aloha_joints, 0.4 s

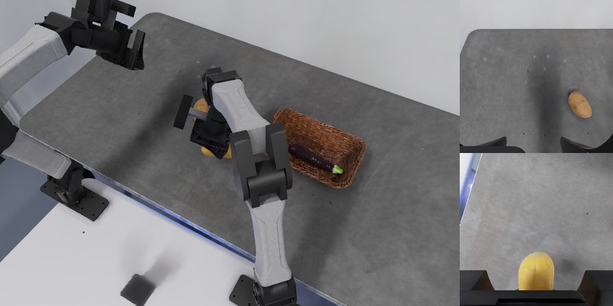R joints 46 119 104 -69 -15 -63, 281 -12 100, -11 26 -96, 94 33 -2, 34. L joints 0 72 73 -44 -1 1, 332 307 242, 74 1 -67, 0 -100 -2, 74. Camera -221 -313 895, 52 28 -81, 48 -88 0
[-0.002, 1.255, 1.280, -0.763, -0.011, 0.015, 1.00, 0.795, 2.070, 1.811, -1.199, -0.260, -1.099, 0.46]

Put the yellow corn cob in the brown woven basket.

[-0.002, 1.255, 1.280, -0.763, -0.011, 0.015, 1.00, 0.641, 1.972, 1.752, -1.191, -0.267, -1.208, 0.00]
